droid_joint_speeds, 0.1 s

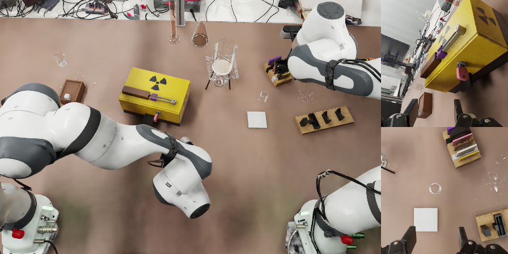R joints 32 -14 -15 -139 -8 132 19, 466 -395 271, 10 0 -99, 2 -100 0, 57. L joints -63 32 -28 -114 69 83 -84, 258 71 179, 84 42 -35, -12 -48 -87, 49. Camera -198 -30 1184, 44 -1 -90, 2 -100 2

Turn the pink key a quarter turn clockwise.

done
